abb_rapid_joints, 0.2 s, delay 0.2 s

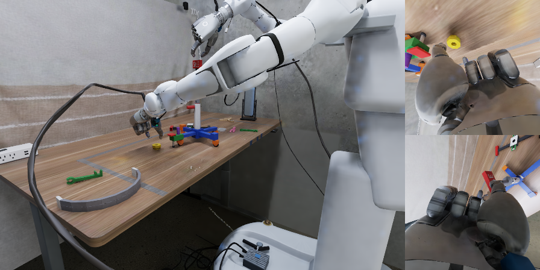R joints 38 -40 -72 -112 -28 22 58, 553 24 410, 61 -31 -73, -46 -89 0, 29, tips -50 -142 234, -47 -179 233, -20 -142 134, 1 -143 131, 21 -149 123. L joints 14 58 60 -84 9 2 -11, 653 231 60, 3 -25 -97, 99 11 0, 54, tips -71 134 220, -71 200 221, -32 149 122, -11 151 120, 9 157 112. Camera -16 916 329, 50 -82 -27, -85 -52 0
T_ROB_R: MoveAbsJ [37.8,-39.8,-72.0,-111.7,-28.1,21.7,58.3], vmax, fine, tool0;
T_ROB_R: g_MoveTo 29.5;
T_ROB_R: Set_thumb [-49.9,-142.3,233.5];
T_ROB_R: Set_index [-46.5,-178.8,233.3];
T_ROB_R: Set_middle [-19.9,-142.3,134.2];
T_ROB_R: Set_ring [1.1,-142.9,130.8];
T_ROB_R: Set_little [20.9,-148.7,123.5];
T_ROB_L: MoveAbsJ [14.4,58.1,59.7,-83.6,8.8,2.4,-11.4], vmax, fine, tool0;
T_ROB_L: g_MoveTo 53.9;
T_ROB_L: Set_thumb [-71.1,134.1,220.3];
T_ROB_L: Set_index [-70.8,199.9,220.9];
T_ROB_L: Set_middle [-31.6,148.8,122.2];
T_ROB_L: Set_ring [-10.7,150.6,119.7];
T_ROB_L: Set_little [9.0,156.5,112.4];

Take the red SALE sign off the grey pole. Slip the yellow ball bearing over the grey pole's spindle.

T_ROB_R: MoveAbsJ [37.4,-39.6,-72.7,-111.7,-29.8,21.0,58.5], vmax, fine, tool0;
T_ROB_R: g_MoveTo 32.3;
T_ROB_R: Set_thumb [-49.8,-142.5,233.5];
T_ROB_R: Set_index [-46.4,-178.4,233.2];
T_ROB_L: MoveAbsJ [14.5,56.9,60.1,-81.9,9.3,1.9,-10.4], vmax, fine, tool0;
T_ROB_L: g_MoveTo 55.8;
T_ROB_L: Set_thumb [-71.1,134.3,220.3];
T_ROB_L: Set_index [-70.7,199.5,220.9];
